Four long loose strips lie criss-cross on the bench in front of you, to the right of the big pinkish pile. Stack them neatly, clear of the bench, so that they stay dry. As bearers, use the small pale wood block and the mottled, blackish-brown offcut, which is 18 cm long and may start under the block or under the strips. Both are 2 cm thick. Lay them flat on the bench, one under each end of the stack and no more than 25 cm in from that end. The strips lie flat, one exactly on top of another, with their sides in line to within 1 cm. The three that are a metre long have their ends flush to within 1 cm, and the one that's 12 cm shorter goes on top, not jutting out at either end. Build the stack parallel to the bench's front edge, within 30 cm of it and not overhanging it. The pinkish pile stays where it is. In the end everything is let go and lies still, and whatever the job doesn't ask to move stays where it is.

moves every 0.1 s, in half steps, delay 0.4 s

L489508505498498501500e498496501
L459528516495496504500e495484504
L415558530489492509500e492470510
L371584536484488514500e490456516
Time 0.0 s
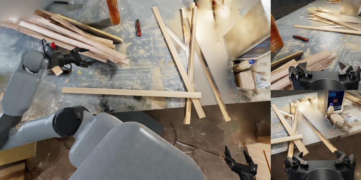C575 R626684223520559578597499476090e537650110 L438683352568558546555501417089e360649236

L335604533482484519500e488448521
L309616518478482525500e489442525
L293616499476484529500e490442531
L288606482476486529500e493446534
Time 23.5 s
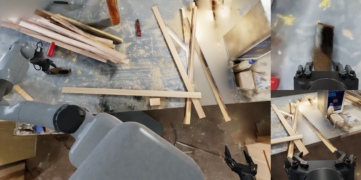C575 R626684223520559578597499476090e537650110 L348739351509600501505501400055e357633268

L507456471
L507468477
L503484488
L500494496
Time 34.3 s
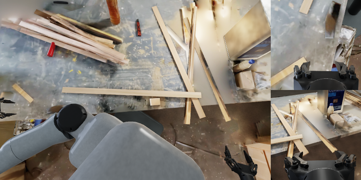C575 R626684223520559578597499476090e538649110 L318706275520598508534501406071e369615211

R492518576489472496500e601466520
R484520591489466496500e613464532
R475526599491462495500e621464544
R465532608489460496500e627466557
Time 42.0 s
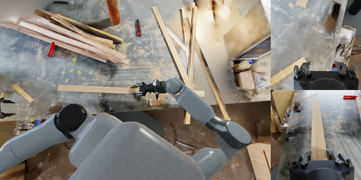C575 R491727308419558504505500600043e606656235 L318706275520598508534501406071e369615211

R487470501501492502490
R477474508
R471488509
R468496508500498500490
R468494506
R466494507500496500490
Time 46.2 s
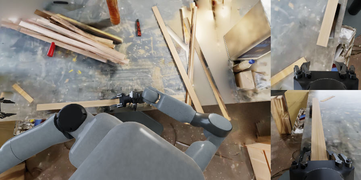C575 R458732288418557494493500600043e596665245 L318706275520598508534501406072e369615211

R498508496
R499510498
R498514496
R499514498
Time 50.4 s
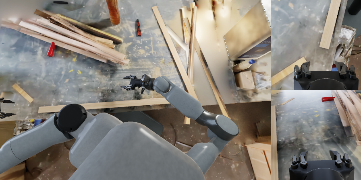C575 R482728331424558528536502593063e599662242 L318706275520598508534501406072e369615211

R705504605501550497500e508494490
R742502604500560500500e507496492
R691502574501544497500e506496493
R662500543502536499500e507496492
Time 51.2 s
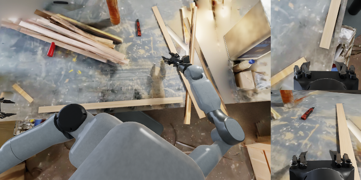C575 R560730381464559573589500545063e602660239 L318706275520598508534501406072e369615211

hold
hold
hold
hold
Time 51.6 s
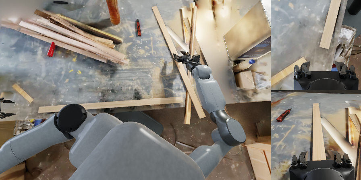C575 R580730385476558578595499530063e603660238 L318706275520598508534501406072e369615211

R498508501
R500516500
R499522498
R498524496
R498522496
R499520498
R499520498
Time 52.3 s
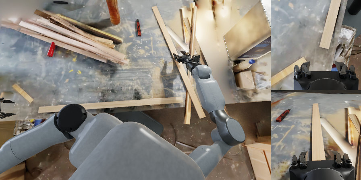C575 R580731386476558578596500529063e602660239 L318706275520598508534501406072e369615211

R497518497
R497518497
R499516498
R499516498
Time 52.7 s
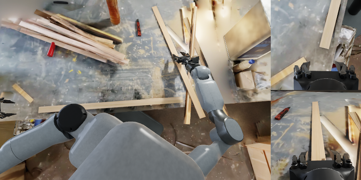C575 R580734386476558578596500529063e602661239 L318706275520598508534501406072e369615211

R498516496
R497516497
R498516496
R498514496
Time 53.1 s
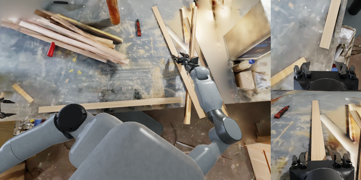C575 R580737386476558578596500529063e601662239 L318706275520598508534501406072e369615211

R498516496
R497516499
R497516499
R497512497
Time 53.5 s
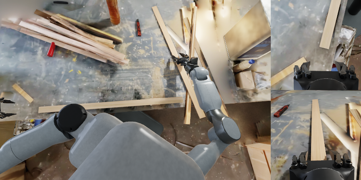C575 R580738386476558578596500529063e600663240 L318706275520598508534501406072e369615211

R497508497
R498506496
R499504498
R499504498
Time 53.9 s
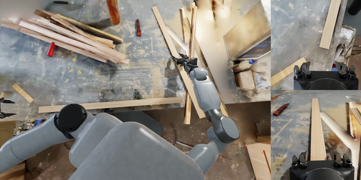C575 R580740386476558578596500529063e600664240 L318706275520598508534501406072e369615211

R499504498
R499504498
R499504498
R497504499
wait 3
R500502500502500499460
R500500500502500499460
R501502497500500500460
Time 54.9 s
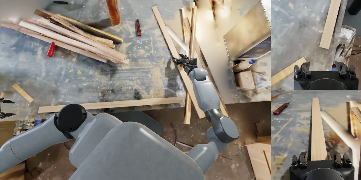C575 R580741386476558578595500530063e600664240 L318706275520598508534501406072e369615211

R501500497498500501460
R501500497500500500460
R501500497500500500460
R502484499
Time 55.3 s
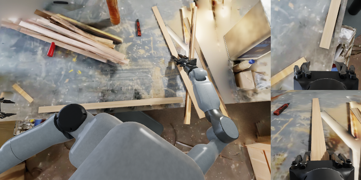C575 R580741386476558578595499530043e600664240 L318706275520598508534501406072e369615211

R502468499
R505448502
R506434504503502501490
R507438506
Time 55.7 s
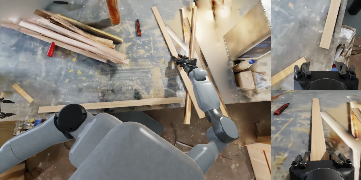C575 R580741385476558578595499530043e600664240 L318706275520598508534501406072e369615211

R504448505505500502490
R503470503
R505484502
R503492501
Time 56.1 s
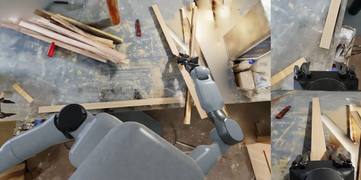C575 R579733385476559577595500530043e602661238 L318706275520598508534501406072e369615211

R501492502
R502492504
R502492504
R501492502
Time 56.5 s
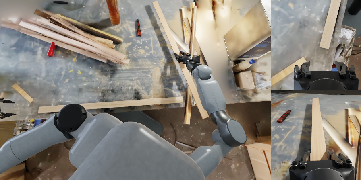C575 R580729385476557578595500530043e603660237 L318706275520598508534501406072e369615211

R501492502
R499490503
R502492504
R502492504
R502492504
R501492502
R501492502
R501492502
R501492502
R501492502
R501494502
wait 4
R496490486500498500490
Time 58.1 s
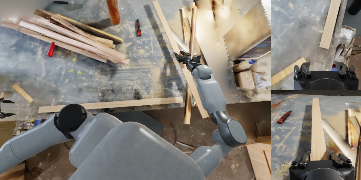C575 R580728385475557578595500530043e604659237 L318706275520598508534501406072e369615211

R490480474500494500490
R487464457499488498490
R485456443499486498490
R479446428500482500490
R474442417500478500490
R469438413499476498490
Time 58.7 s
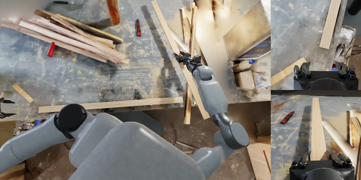C575 R578725382473557578594500533043e606658234 L318706275520598508534501406072e369615211

R466436410499476498490
R457438410499474498490
R453440411499472498490
R468460440500480500490
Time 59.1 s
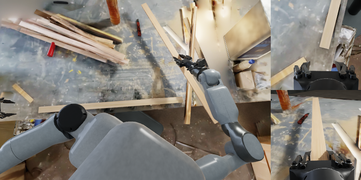C575 R572714368462557573589500546043e612651223 L318706275520598508534501406072e369615211

R483480466502488499490
R487494477499492498490e505480491
R482492475499492498490e504478494
R483488477500490500490
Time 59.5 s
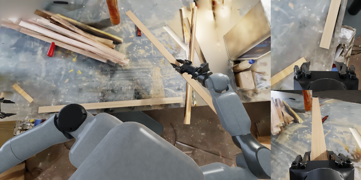C575 R562702351449557565579500562043e616644213 L318706275520598508534501406072e369615211

R481490478498490501490
R484492479499492498490
R484492479499492498490
R481494478500492500490
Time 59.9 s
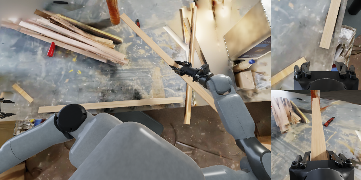C575 R559699346445557561574499567043e617641210 L318706275520598508534501406072e369615211

R480496480500492500490
R478496479498490501490
R478494479497490499490
R478494481499490498490
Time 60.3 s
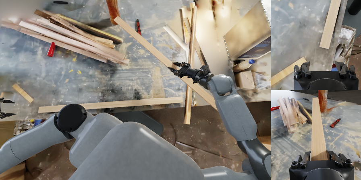C575 R555696342442557558570499571043e618639209 L318706275520598508534501406072e369615211

R475496478500490500490
R478496479500490500490
R479498479500490500490
R477498484500490500490
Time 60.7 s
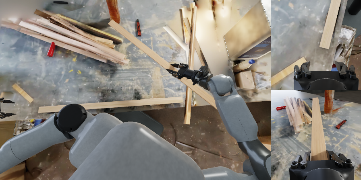C575 R551695338438557554566500575043e618638208 L318706275520598508534501406072e369615211

R475502483497490499490e501488506
R473500484499490498490e500488509
R470498483500490500490
R470500483498490501490
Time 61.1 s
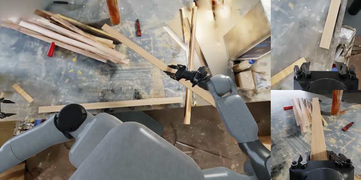C575 R546693335435557550561499580043e618638208 L318706275520598508534501406072e369615211

R470504483497490499490
R470502483499490498490
R470502483500490500490
R471504485500490500490
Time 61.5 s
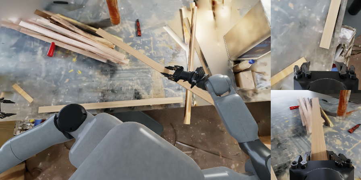C575 R542692332432557546556500583043e618636209 L318706275520598508534501406072e369615211

R470508487498490501490
R467508486498490501490
R467508486499490498490
R469510485499490498490
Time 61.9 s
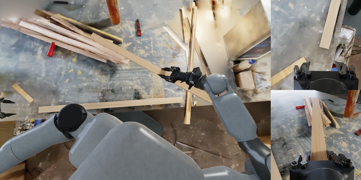C575 R537692329429557542550499586043e618636210 L318706275520598508534501406072e369615211

R467508484498488501490
R469508485498490501490
R471510489499492498490
R470512487499492498490
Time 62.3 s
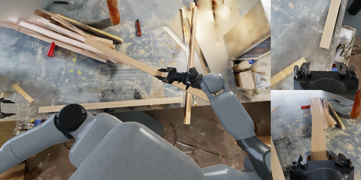C575 R531693327427557537545499589043e617636213 L318706275520598508534501406072e369615211

R468512488498490501490
R469512490498490501490
R471514489497492499490
R471514489499492498490
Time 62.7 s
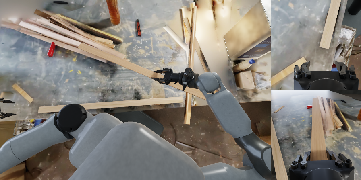C575 R526693325425557533539499592043e617636215 L318706275520598508534501406072e369615211

R468516488500490500490
R466514489498490501490
R470514487497492499490
R471514489497492499490
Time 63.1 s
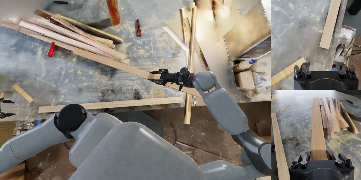C575 R520694323423557528534499594043e616636219 L318706275520598508534501406072e369615211

R471518489498492501490
R469518490498492501490
R471518489497494499490
R471516489499494498490
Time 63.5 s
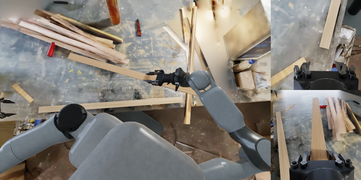C575 R514696321422557524529499596043e615637222 L318706275520598508534501406072e369615211

R471518489500492500490
R468518488500492500490
R471518489497492499490
R471516489497492499490
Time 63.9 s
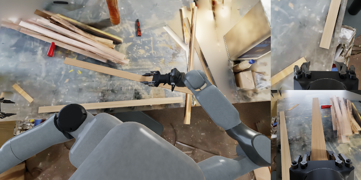C575 R509698320421557520525500597043e614638225 L318706275520598508534501406072e369615211

R471518489498494501490
R473520488500494500490
R473520488500494500490
R470518487498494501490
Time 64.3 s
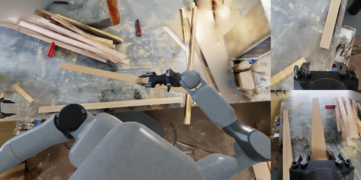C575 R504700318420558517520499598043e612639229 L318706275520598508534501406072e369615211

R470518487497492499490
R471518489499492498490
R472518491500494500490
R473520488498494501490
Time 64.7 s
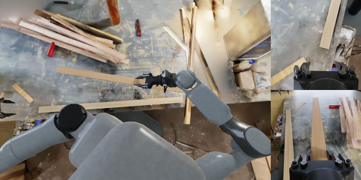C575 R499703317419557514516499599043e611641232 L318706275520598508534501406072e369615211

R472520486
R473520488499494498490
R472520486499494498490
R471518485498494501490
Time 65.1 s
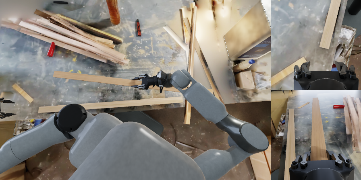C575 R493705315419557510512499599043e609642235 L318706275520598508534501406072e369615211

R472520486
R472520486500494500490
R474518486499494498490
R473518484497494499490
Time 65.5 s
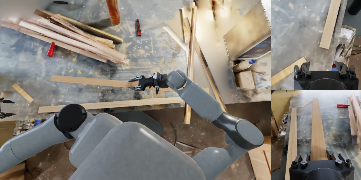C575 R488708313419558507509499600043e607644238 L318706275520598508534501406072e369615211

R475520483
R475520483500496500490
R474520481500494500490
R472520482498494501490
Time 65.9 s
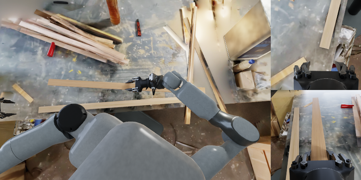C575 R484711311418558505506499600043e606645241 L318706275520598508534501406072e369615211

R472520482
R475520483500496500490
R476518480
R476518480499494498490
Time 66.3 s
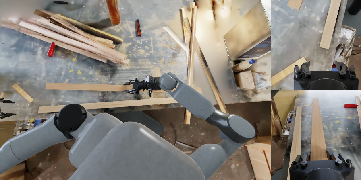C575 R479714308418557503503499600043e604647242 L318706275520598508534501406072e369615211

R475518478
R475518478
R476520476498496501490
R476520476
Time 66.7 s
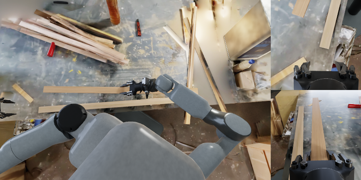C575 R475717306418557501501499600043e602649244 L318706275520598508534501406072e369615211

R477518478498496501490
R476518476
R477518478500496500490
R478518475
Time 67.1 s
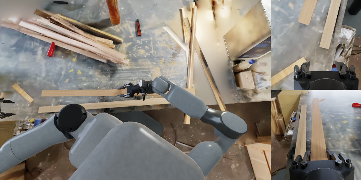C575 R470719303418558499499499600043e601651246 L318706275520598508534501406072e369615211

R480518474499496498490
R481518471
R479518472498496501490
R479520472
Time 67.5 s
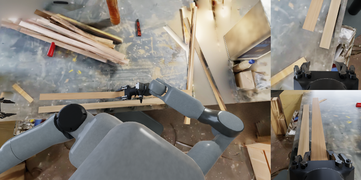C575 R467722299418557498497499600043e599653247 L318706275520598508534501406072e369615211

R481518473
R482516475
R486514480500496500490
R489514481
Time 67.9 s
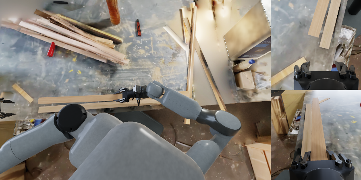C575 R463725295418558497496499600043e598655248 L318706275520598508534501406072e369615211

R490514483
R489514481
R489514481
R490512483
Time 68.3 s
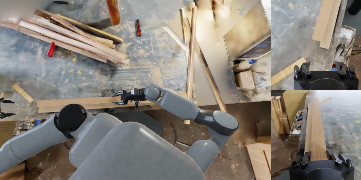C575 R461727292418557496495499600043e597657248 L318706275520598508534501406072e369615211

R493512484
R493512485
R493512485
R492510488
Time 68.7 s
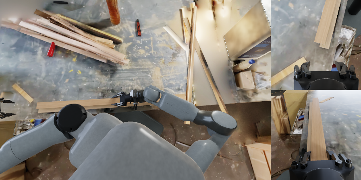C575 R459729290418557496494499600043e597658247 L318706275520598508534501406072e369615211

R492510488
R495508489
R496508491
R496510491
